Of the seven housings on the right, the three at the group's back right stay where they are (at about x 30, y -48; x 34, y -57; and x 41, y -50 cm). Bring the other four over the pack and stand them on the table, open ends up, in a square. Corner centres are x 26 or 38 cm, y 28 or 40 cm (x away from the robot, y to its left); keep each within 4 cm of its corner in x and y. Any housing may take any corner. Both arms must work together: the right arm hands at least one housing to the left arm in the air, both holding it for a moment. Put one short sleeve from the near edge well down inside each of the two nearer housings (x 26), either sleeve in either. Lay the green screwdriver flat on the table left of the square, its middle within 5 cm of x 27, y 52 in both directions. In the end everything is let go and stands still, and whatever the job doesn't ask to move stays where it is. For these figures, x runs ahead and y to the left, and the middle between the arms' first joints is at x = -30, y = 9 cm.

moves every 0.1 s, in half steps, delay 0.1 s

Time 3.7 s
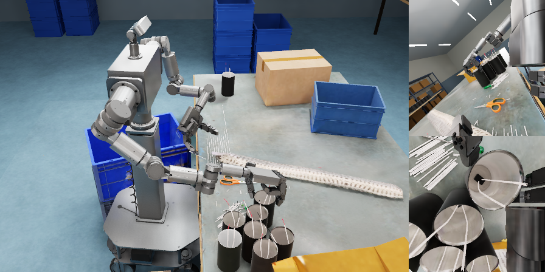C535 R564799551487596474420506560079e449750541 L504793667577497437437489423136e454763753

R502498502502500500479
R500488502500500500488
R498478504500500500494
R497482494494498501495
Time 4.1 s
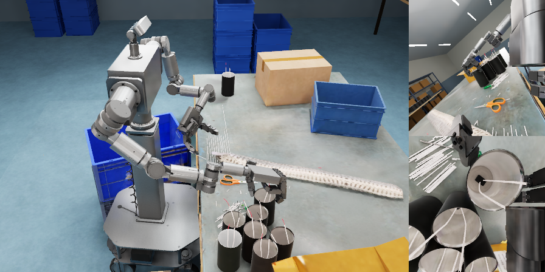C535 R564797553487596475420505560065e449748539 L504793667577497437437489423136e454763753

R498486496498500500495
R500492500500500500505e499496494
hold
hold
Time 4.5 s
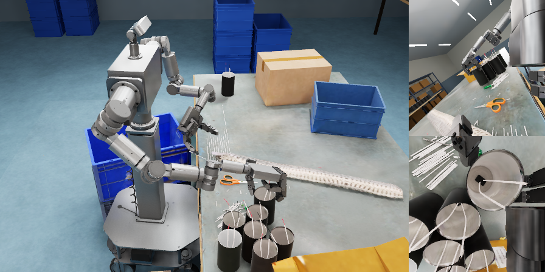C535 R564795552487596474420506559065e450745534 L504793667577497437437489423136e454763753

hold
hold
hold
R493494509
